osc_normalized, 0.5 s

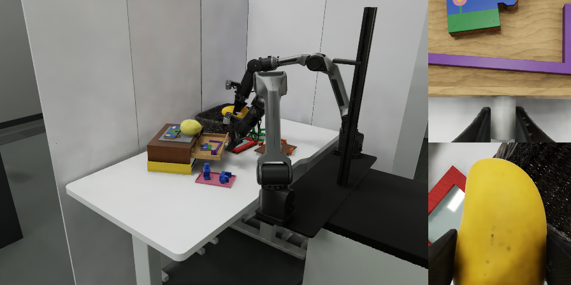R 460 -136 154, 29 23 -93, 61 -80 0, 60. L 338 65 75, 47 27 -84, 49 -87 0, 16. Camera -441 1112 636, 59 -71 -38, -77 -64 1

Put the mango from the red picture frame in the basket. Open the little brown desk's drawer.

[0.254, -0.253, 0.001, 0.018, -0.037, -0.167, 0.01, -0.008, 0.002, -0.006, 0.009, -0.001, -0.004, 0.83]
